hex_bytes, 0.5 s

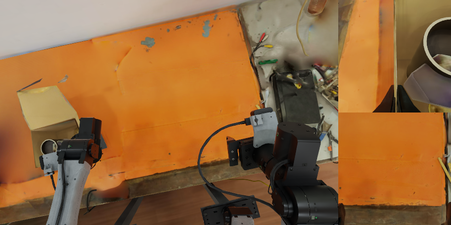R 192 578 15, -11 88 46, 98 1 22, 98. L -356 753 -56, -69 71 -14, -26 -6 96, 3. Camera 890, -2 99 13, 100 2 0

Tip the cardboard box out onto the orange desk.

8008008008008008000007F68017E88037E1807FFF
